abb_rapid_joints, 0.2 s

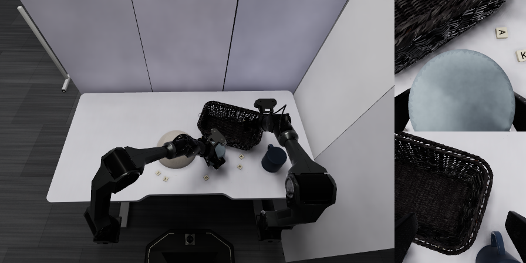R joints 4 87 -58 0 35 -1, 378 -294 174, 56 1 -83, 1 -100 0, 99. L joints -54 117 -77 0 22 4, 299 -114 56, 31 -43 -85, -81 -58 -1, 99. Camera -142 -29 946, 53 -1 -85, -1 -100 0
T_ROB_R: MoveAbsJ [3.7,86.7,-58.2,0.1,35.1,-1.1], vmax, fine, tool0;
T_ROB_R: g_MoveTo 99.4;
T_ROB_L: MoveAbsJ [-53.9,117.1,-76.8,-0.2,21.5,4.4], vmax, fine, tool0;
T_ROB_L: g_MoveTo 99.0;

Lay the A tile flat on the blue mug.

T_ROB_R: g_MoveTo 98.1;
T_ROB_L: MoveAbsJ [-53.8,116.3,-77.1,-0.5,21.5,4.7], vmax, fine, tool0;
T_ROB_L: g_MoveTo 99.8;
